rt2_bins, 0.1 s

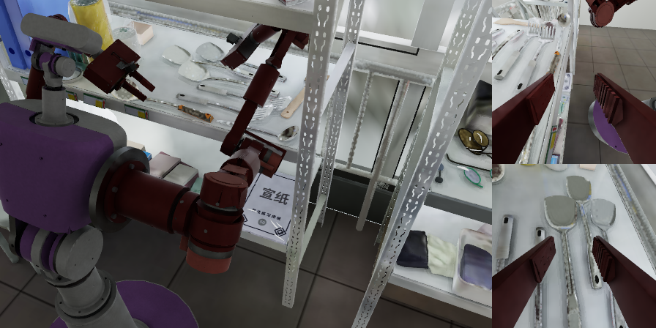R 759 -78 108, 25 67 -70, 97 -13 21, 44. L 492 65 107, 5 -81 -58, -100 -9 3, 44. Base. Head 0 46. Camera -347 -618 867, 64 28 -71, 40 -92 0

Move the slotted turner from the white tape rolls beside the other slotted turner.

0 124 129 128 128 128 128 132 128 128 128 128 128 128 132 128 128 128 128 128
